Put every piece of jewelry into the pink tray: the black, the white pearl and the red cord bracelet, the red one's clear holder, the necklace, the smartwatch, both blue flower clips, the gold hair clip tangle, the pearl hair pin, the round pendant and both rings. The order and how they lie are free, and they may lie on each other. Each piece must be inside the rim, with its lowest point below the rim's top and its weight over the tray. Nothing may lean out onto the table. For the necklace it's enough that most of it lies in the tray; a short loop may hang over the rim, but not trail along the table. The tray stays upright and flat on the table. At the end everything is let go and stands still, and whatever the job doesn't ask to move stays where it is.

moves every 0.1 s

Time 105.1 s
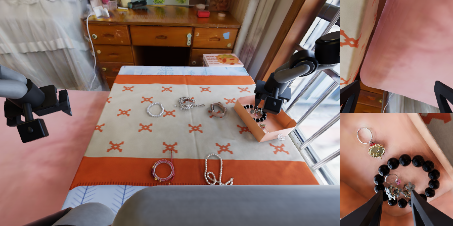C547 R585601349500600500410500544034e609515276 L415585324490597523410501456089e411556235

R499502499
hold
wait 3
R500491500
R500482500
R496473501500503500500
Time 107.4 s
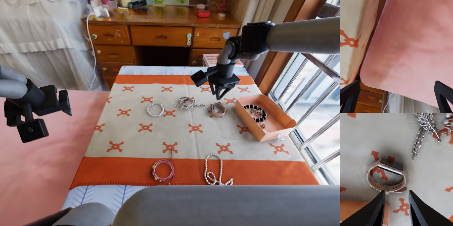C547 R544593359501600500469500595029e595514291 L415585324490597523410501456089e411556235

R481499505500511501500
R478499506500511501500
R481499503499505502500
R486499502499504502500
R489499503500506501500
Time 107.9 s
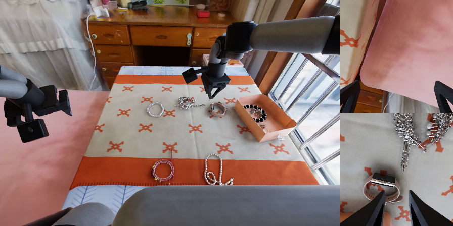C547 R538594361501600500482500598029e590516295 L415585324490597523410501456089e411556235

R489499503500506501500
R486498501500504501500
R490498502500504501500
R492498502500504501500e497505505
R492498502499503501500
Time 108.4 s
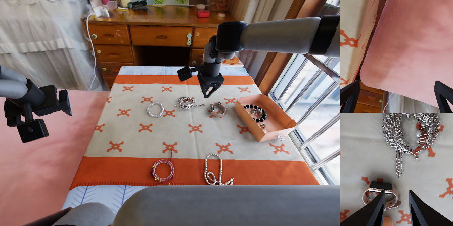C547 R534594363500600501490499599029e587517297 L415585324490597523410501456089e411556235

R492499500499503501500
R491499499
R494498500
R497498500
R499498499
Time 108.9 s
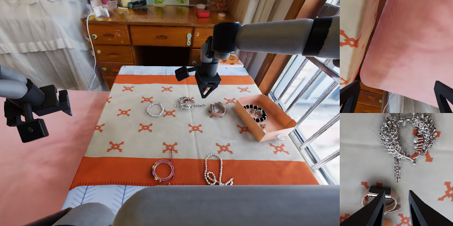C547 R532594363500600501491499600029e586518298 L415585324490597523410501456089e411556235

R499498500
R499498500
R499498500
R499498499
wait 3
R499511499
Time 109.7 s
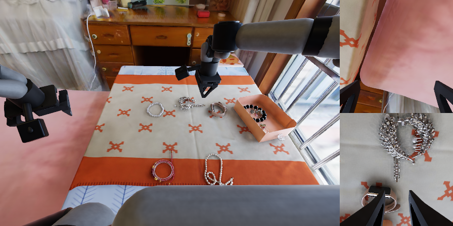C547 R532594363500600500492499600029e586519299 L415585324490597523410501456089e411556235

R499522499
R499530499
R500531500
R501525501
R501520501
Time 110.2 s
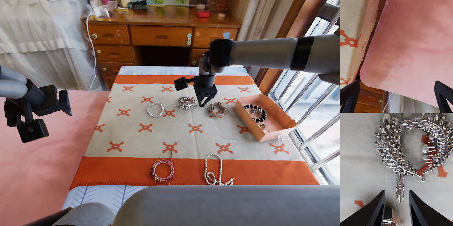C547 R532606362499600498493502600029e585525300 L415585324490597523410501456089e411556235

R500511502
R500506502
R500503502
R501503502
R501502502501498499495
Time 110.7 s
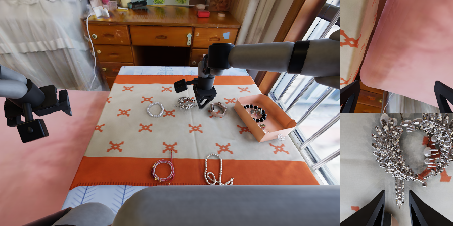C547 R532608362499600498493501600028e585527301 L415585324490597523410501456089e411556235

R501502502501498499495
R501502501501499499490
R501501501501499499490
R500500501501499500490
R500500501501499500492
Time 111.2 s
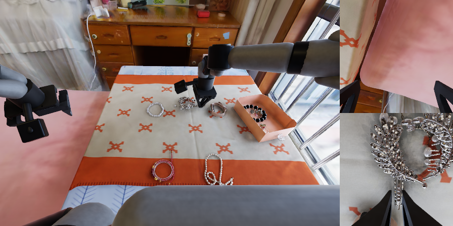C547 R532608362499600499491501600010e585527301 L415585324490597523410501456089e411556235

R500500501501500500494
R501500500500500500495
R501500499500500500495
R501500499500500500495
R500500500500500500505
R502499500
R505498500
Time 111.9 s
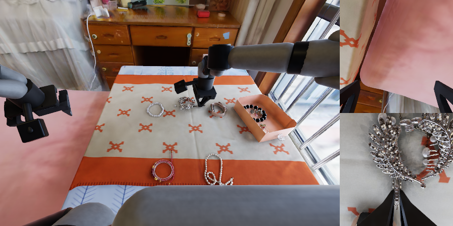C547 R532608363499600500491500600007e585526301 L415585324490597523410501456089e411556235

R506495500
R508492500
R508482500
R506473501
R504467501
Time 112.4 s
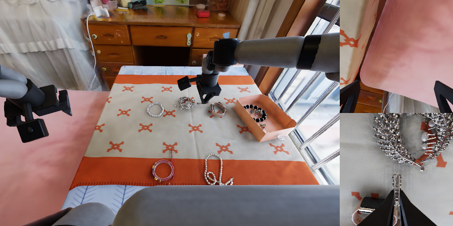C547 R535603363500600500490500600007e587523299 L415585324490597523410501456089e411556235

R502467500
R500477500
R500488500
R499496499
R499498498
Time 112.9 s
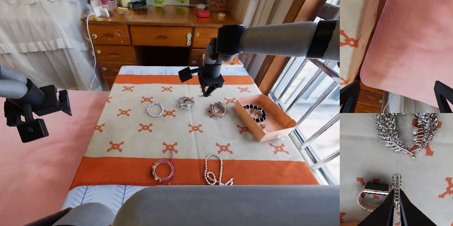C547 R535596364500600502490498600007e588519298 L415585324490597523410501456089e411556235

R499498498
R499498498
R500498499
hold
hold
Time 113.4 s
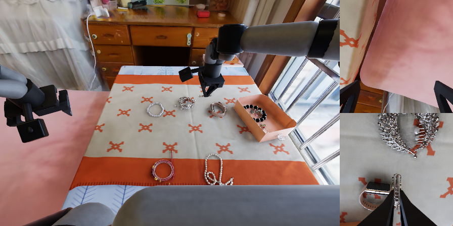C547 R535596363499600501491499600007e589518297 L415585324490597523410501456089e411556235

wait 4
R511494495
R522488490500499500500
R533486487
R536485488501499498500
R535491485
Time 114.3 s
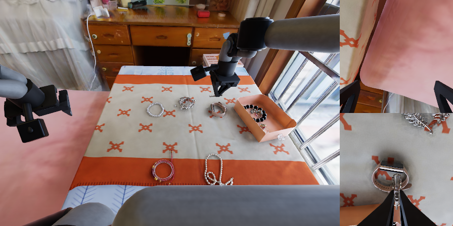C547 R546591358499600500488500599007e596514289 L415585324490597523410501456089e411556235

R535494485500499499500
R536497485
R537499485500499499500
R536500485
R536500486
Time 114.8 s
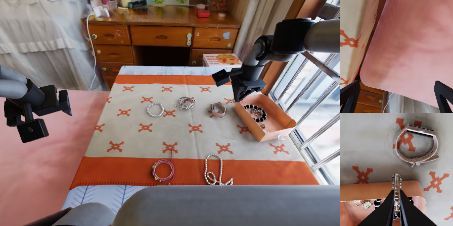C547 R562590349499600498485502599007e605510277 L415585324490597523410501456089e411556235

R536499486501499499500
R536499486e516497472
R537499487502499499500e515497471
R536499486
R537501485500499499500
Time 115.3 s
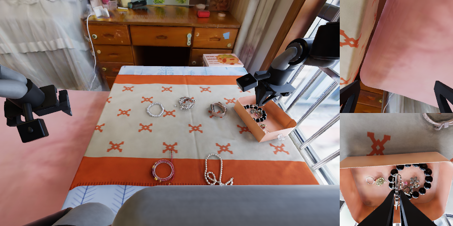C547 R578589343499600500482500598007e611507264 L415585324490597523410501456089e411556235

R536502484
R535503486
R535505486501500499500
R526515490
R519524495
